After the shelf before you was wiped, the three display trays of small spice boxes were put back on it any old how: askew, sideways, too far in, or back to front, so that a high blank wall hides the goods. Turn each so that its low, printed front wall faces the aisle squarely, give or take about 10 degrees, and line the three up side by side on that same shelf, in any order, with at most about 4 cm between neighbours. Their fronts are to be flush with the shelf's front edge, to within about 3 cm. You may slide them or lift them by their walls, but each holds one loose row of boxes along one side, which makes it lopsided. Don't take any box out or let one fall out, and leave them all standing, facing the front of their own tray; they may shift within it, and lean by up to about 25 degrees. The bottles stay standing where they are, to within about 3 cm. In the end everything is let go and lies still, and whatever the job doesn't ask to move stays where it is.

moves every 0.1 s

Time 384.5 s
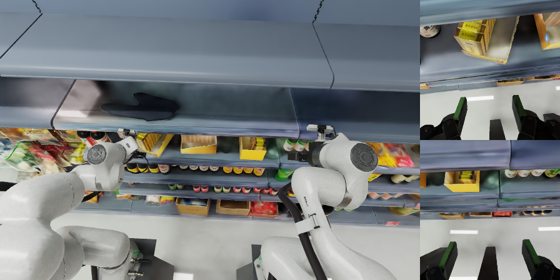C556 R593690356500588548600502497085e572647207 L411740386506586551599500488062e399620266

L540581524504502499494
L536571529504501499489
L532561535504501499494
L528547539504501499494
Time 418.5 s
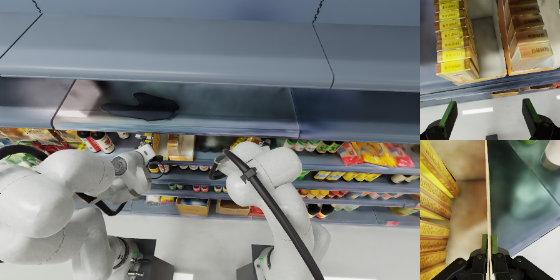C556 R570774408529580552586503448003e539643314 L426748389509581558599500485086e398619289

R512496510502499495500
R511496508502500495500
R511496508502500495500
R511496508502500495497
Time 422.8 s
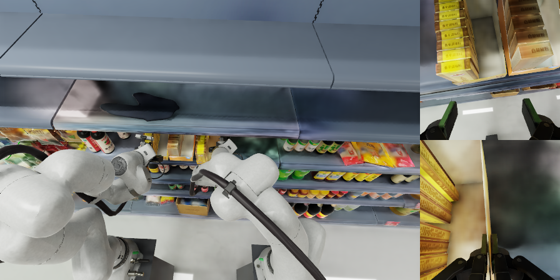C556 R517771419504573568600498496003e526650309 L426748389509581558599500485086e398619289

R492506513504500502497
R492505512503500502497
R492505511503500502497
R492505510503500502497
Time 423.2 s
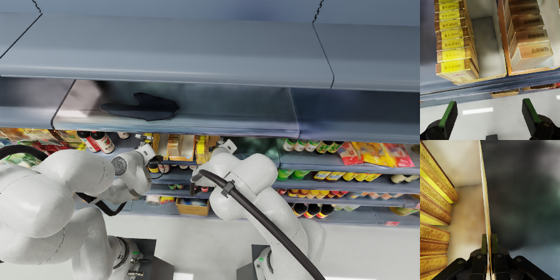C556 R516771419504572569600499496003e525651310 L426748389509581558599500485086e398619289

R492505510503499502497
R494505509
R496504506
R498503503e496505500
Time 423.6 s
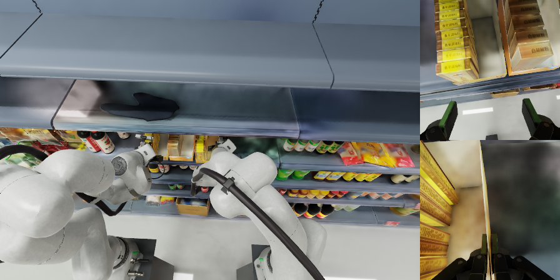C556 R515772422502571571600501496003e525652312 L426748389509581558599500485086e398619289

R498502501e495503498
hold
R500500498
R500499497
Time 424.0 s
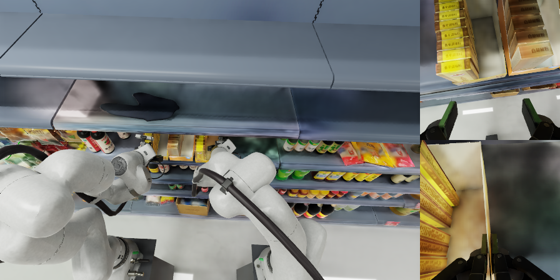C556 R514773422502570571600501496003e525653312 L426748389509581558599500485086e398619289

R500500497
R501500497
R501501497
R501501497
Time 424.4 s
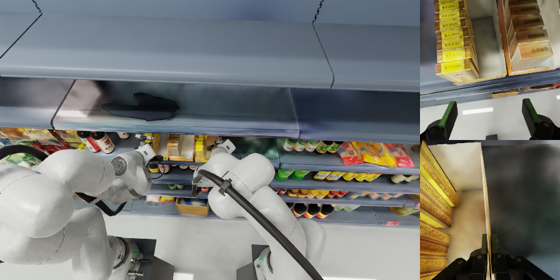C556 R514772422502570572600501497003e524653311 L426748389509581558599500485086e398619289

R502501497
R502501497
R502501497
R502501497
R502501497
R502501497
R502501497
R502501497
R499500498499500500522
R496498498500499501522
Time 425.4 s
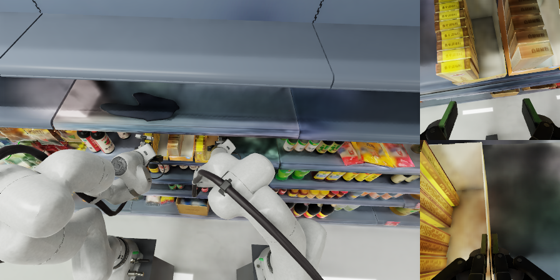C556 R514773422502570571600501497009e524653311 L426748389509581558599500485086e398619289

R496491493500499501521
R496486488500499501511
R499482474
R502480463e501476471
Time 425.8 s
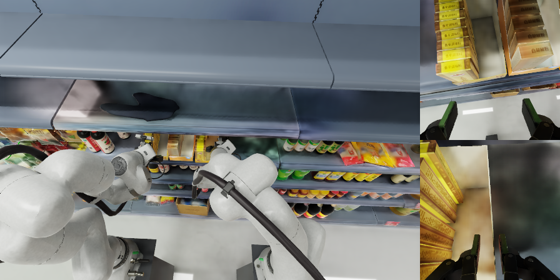C556 R513770418501571571600501498025e525649308 L426748389509581558599500485086e398619289

R506477448499500499515e506468462
R509474437498500499515
R514471436496499500533
R520467440495498500524
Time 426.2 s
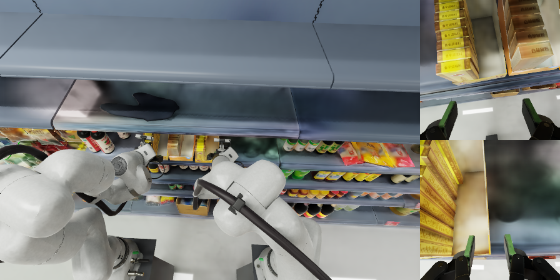C556 R516764402501573568600501498043e528640297 L426748389509581558599500485086e398619289

R531463450495497500534
R538461458494496500528
R538465466494496500527
R535469472494496500518
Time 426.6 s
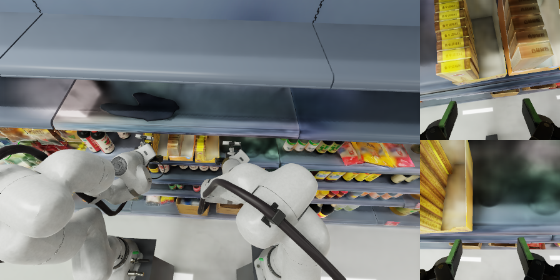C556 R527755391501576565600500499078e542629290 L426748389509581558599500485086e398619289

R524476479495496501511
R516482484496496501500
R508488491498497500500
R504491497
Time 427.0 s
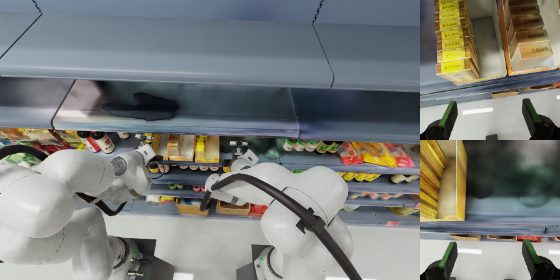C556 R533751385498579561600501502085e554623286 L426748389509581558599500485086e398619289

R501494501
R500495503
R501495505
R501495505
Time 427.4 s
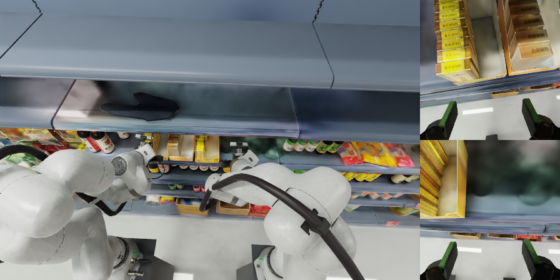C556 R533751384498580560600501503085e555623286 L426748389509581558599500485086e398619289

R501494506
R500494507
R499495506
R499497504
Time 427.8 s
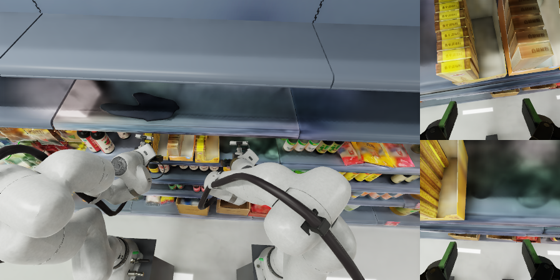C556 R533750386498579561600500503085e555623286 L426748389509581558599500485086e398619289

R500499502
hold
hold
hold
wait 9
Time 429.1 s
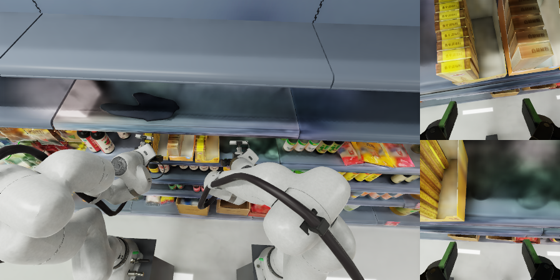C556 R533750386498579561600500503085e555623286 L426748389509581558599500485086e398619289

hold
hold
hold
hold
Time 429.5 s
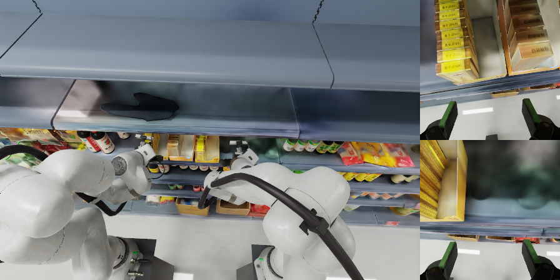C556 R533750386498579561600500503085e555623286 L426748389509581558599500485086e398619289

hold
hold
hold
hold
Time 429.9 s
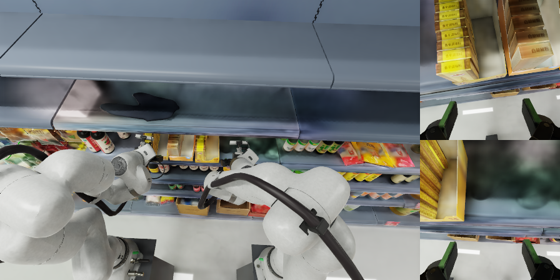C556 R533750386498579561600500503085e555623286 L426748389509581558599500485086e398619289

done
